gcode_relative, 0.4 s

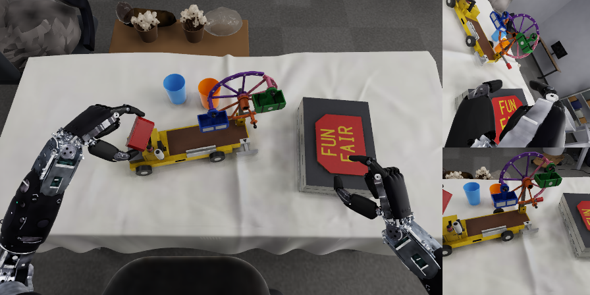R 321 -281 201, 77 61 -21, 51 -38 77, 43, tips 28 8 145, 17 73 142, 2 26 75, -14 30 76, -32 34 79. L 413 157 195, 22 -73 -65, 84 -19 50, 73, tips -16 0 142, -7 95 137, 6 33 70, 22 35 69, 39 39 69. Camera 112 -23 772, 42 0 -91, -1 -100 0

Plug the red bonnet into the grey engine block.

T1 G91 G1 X0.0 Y0.0 Z0.0 A0.0 B0.0 C0.0 S49.5
T2 G91 G1 X11.1 Y17.2 Z-6.1 A-7.9 B6.5 C3.8 S26.9
